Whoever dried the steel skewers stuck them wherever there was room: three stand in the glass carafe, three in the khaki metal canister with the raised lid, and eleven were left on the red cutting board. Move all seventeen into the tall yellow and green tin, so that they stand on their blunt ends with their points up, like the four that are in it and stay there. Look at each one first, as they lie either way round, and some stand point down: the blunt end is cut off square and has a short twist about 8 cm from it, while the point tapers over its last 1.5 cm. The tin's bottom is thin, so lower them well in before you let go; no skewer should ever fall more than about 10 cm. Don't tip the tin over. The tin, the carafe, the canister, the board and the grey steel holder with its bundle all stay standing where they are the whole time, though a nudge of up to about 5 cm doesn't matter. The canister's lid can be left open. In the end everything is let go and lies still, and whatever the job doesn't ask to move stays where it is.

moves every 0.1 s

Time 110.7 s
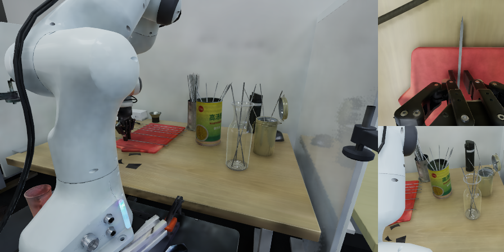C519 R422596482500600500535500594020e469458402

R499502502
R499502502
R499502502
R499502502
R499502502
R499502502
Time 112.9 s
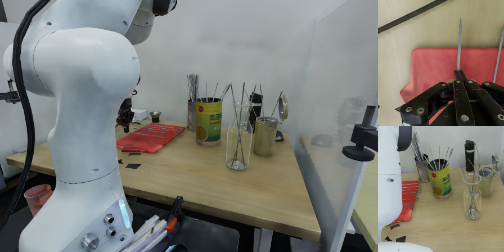C519 R421587485499600501535500594003e466453398

R504492488
R503492493
R503494496
R503497499
hold
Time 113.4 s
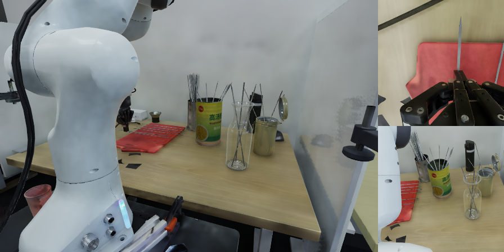C519 R422584482501600500534500594003e466450396

R500502501
R498502502
R497502502
R497502502
R498502502
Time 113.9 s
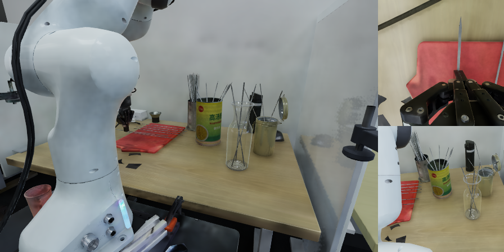C519 R422584482501600500535500594003e465450396

R498502502
R499502502
R499502502
R499502502e488497500
R499502502e474493498
R499501503e460488496
R500497504e450485492
R501491504502498499498e447484488
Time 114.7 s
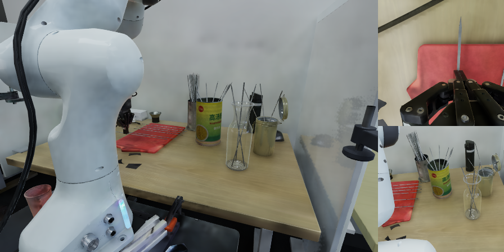C519 R421587482499600499536502593003e457449397

R502490503
R503493500
R505499497
R506505495
R504507496
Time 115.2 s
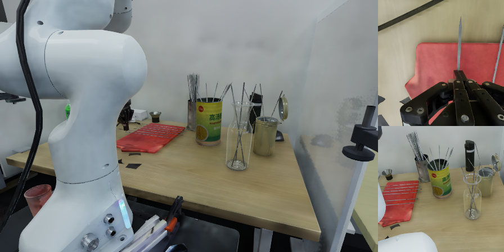C519 R423584483501600501534499594003e449446394

R500505498
R496503500
R495501501
R496501502
R498501502
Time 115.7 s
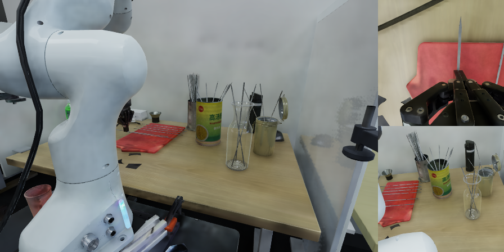C519 R422585482500600500534500594003e449446394

R499501502
R500501502
R500501502
R500501502
R500501502
R500501502
R499501502
R499501502
R499501502
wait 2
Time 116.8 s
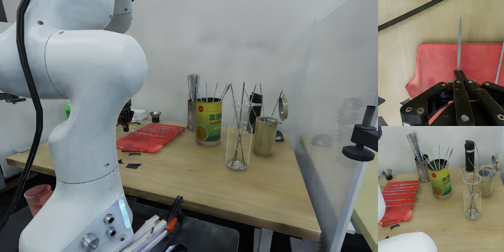C519 R422585482500600500534500594003e449446394

hold
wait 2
R509478505505505503498
R518456512509509506498
R527436516514513508497
R534424513516515509498
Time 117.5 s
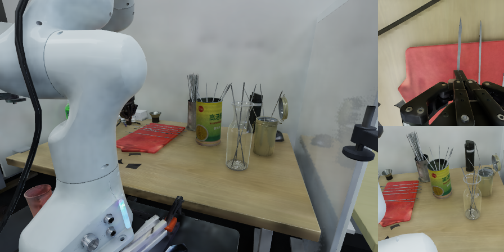C519 R425575490494599510544494590003e451443390

R535420506516515509497
R534421501516514509497
R533424499516514509498
R533427499516514509498
R536429499517515509498
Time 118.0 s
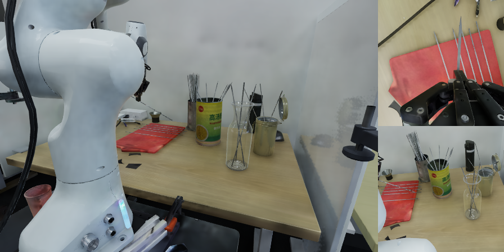C519 R437546498485593533563483576003e453432374

R539431499517515509498
R543434498517515508497
R546436498517515508498
R549439497517516508497
R550441496517516508498
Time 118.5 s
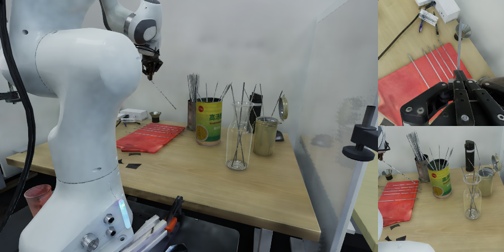C519 R453520503482580557580478556003e452426361

R554444494517517508498
R557446493517517508498
R561449492517517508498
R563452492517517508498
R566454492517516508498
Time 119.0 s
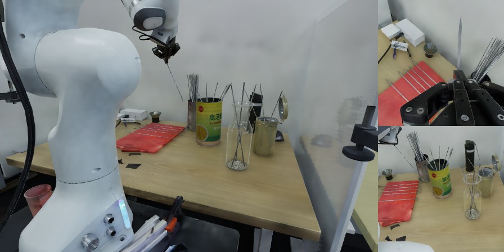C519 R475501503488562577593480531003e451424353

R567455494517516509498
R561461495515514507498
R554467496513512506498
R548472496512511506498
R534479496509507504498
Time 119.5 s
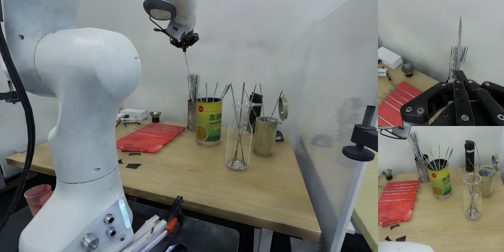C519 R497488502498546589599486510003e452424350

R534481496508507504498
R537481496509507504498
R542479495510508505498
R535483496508506504498
R538485496509506504498
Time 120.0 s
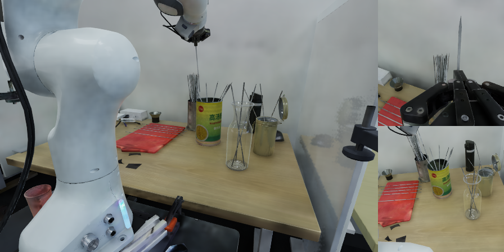C519 R510482500505537593600492498003e454424350

R540487496510508505497
R544488496511509506498
R542504494510507505498
R537520492508505503498
R530528492505504502498
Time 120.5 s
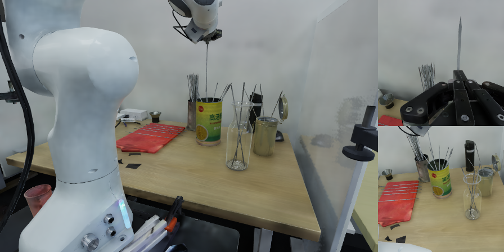C519 R523481498512526596599500487003e457424351

R519539490503502501498
R508544489
R502548487
R500537487
R500537486
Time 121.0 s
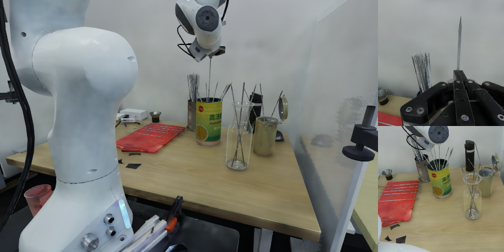C519 R526497496513525596599501486003e460425355

R500538486
R500544484
R500537486
R501538486
R501539486
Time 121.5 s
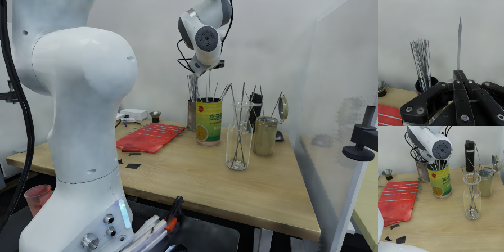C519 R526511493513525596599501486003e463427359

R500542485
R500537486
R501534487
R501528488
R501524488
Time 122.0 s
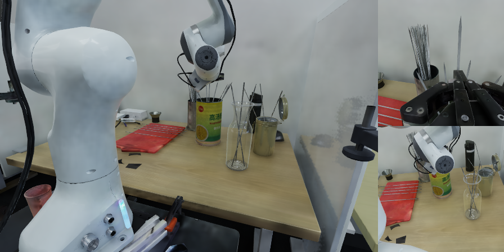C519 R526524491513525596599501486003e466428363

R501521489
R501518489
R501515490
R501512490
R500511491
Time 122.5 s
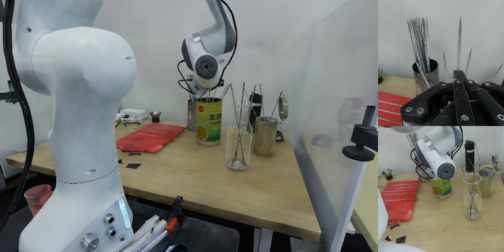C519 R526530490513525596599501487003e468430365

R500510491
R500511491
R500509491
R501506491
R501503492
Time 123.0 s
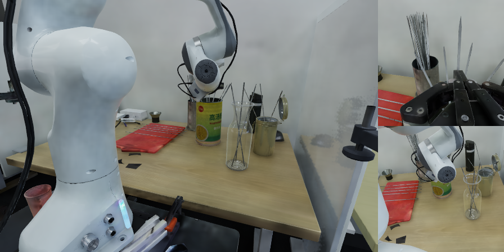C519 R525533489513525596599501487003e469430366

R501501492
R501501492
R500501492
R500501493
R499499495
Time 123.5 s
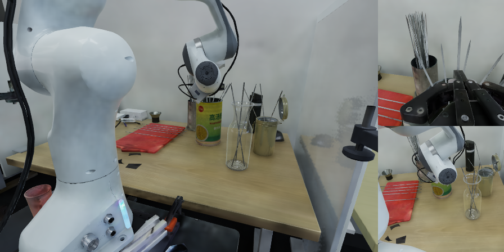C519 R526534488513524596599500486003e469430366

R498498497
R497497499
R497496500
R498497500
R499498499
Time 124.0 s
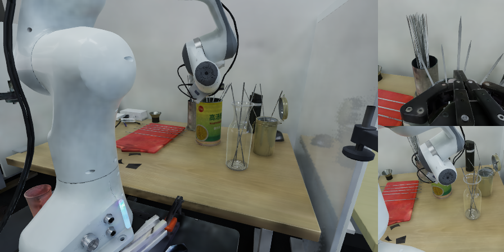C519 R526533487513524596599500486003e469430365

hold
hold
hold
hold
hold
hold
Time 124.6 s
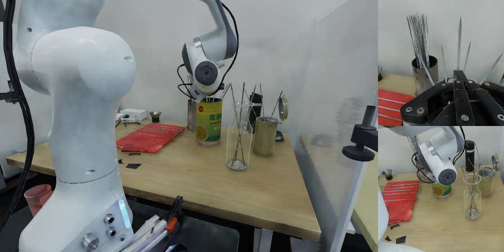C519 R526533487513524596599500486003e469430365

R500500500499500500518
R500500500499500500518
R498496489499500499515
R497493477498499499507
R491488465493495496500
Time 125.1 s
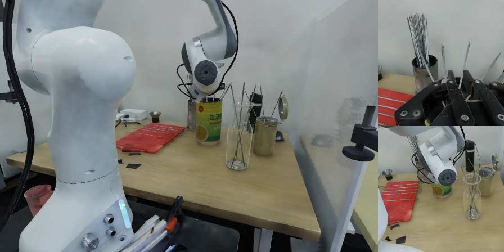C519 R525533485513525596599499487020e467429363

R486484457489490493500
R487484464490490494500
R476483473489489494500
R465487481486487493500
R455494493485486493500
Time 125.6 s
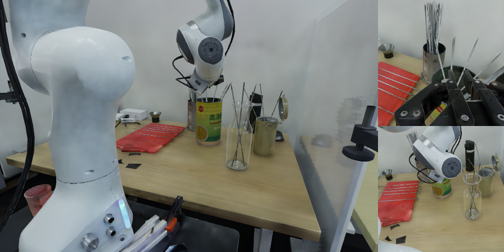C519 R519528474503538592599488501020e460425353

R448496505485487493500
R449499511487488494500
R451503515487488494500
R454506516487489494500
R459506518488490494500
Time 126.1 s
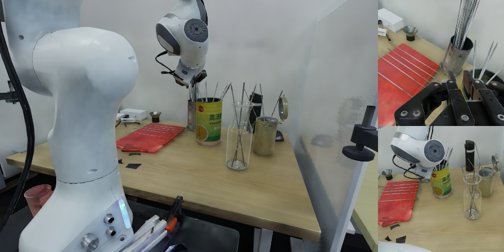C519 R499529477493553585596481520020e455424350

R459508521488490494500
R459509523487490494500
R461512523487490494500
R461516525487490494500
R462520526488490493500
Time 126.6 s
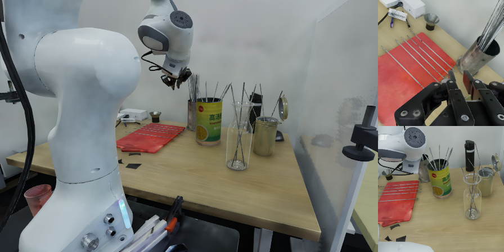C519 R483531482487566574590477537020e453424352

R463522526488491493500
R463525527487490493500
R462526527486490493500
R467524525488491494500
R467526525488491494500
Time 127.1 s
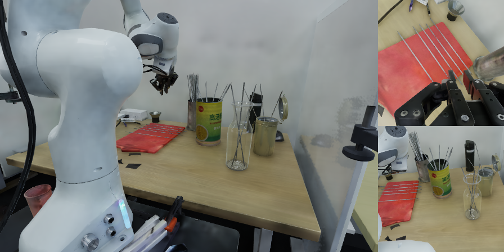C519 R469538487484579560581476554020e453426359

R466528525488490493500
R470527524489492494500
R469530524489491494500
R469532524488491494500
R471532522488491495500
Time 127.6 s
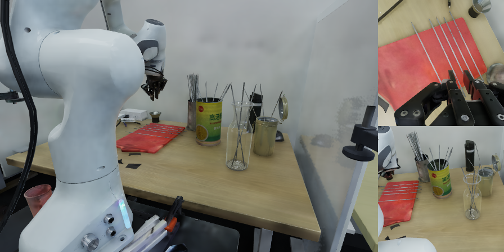C519 R456547492485587546570477567020e453429368

R470534522487491494500
R470537522486490494500
R472536521487490493500
R472539522487490493500
R472541522486490492500
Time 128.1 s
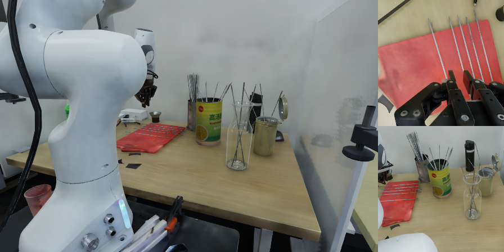C519 R444557496486594531559482579020e451434378

R473542522486491492500
R473543523486490492500
R474545523486490491500
R475544522487490491500
R477547522487490490500
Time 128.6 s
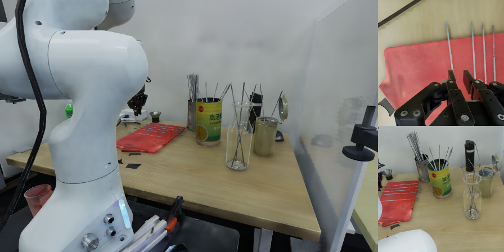C519 R433568500490598516547491588020e448442390

R478548521487490489500
R481547521487490489500
R489536518491493491500
R495534516494496493500
R500531513496498494500
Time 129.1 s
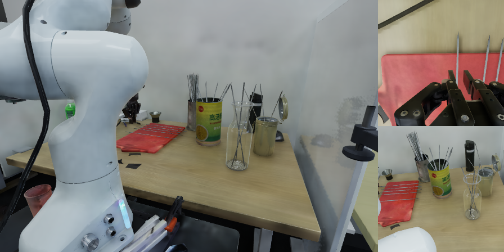C519 R424581504495600503536499593020e443454401

R503530510497499495500
R503528508497499495500
R502525506498499495500
R502522506498499495500
R501520506498499495500
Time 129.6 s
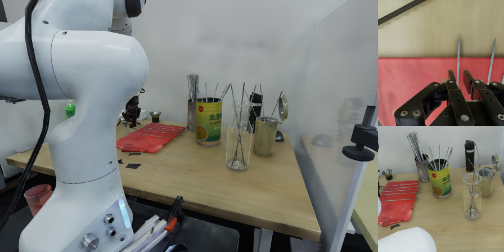C519 R424587505496600501535500594020e442459405

R502520506499499495500
R502520505499500495500
R502520505499500495500
R503517505499500495500
R504514506499500495500
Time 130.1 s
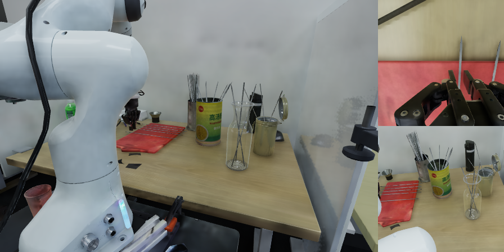C519 R423591505496600500535501594020e442462406

R504511506500500495500
R505510505500500495500
R505510504500499495500
R504510504499499495500
R503509503499500496500
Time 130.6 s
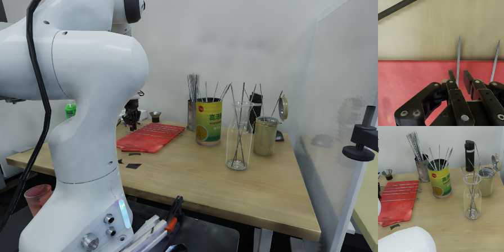C519 R424592506499600501535500594020e441463407

R501507502
R501504501
hold
R502498500
R501497499
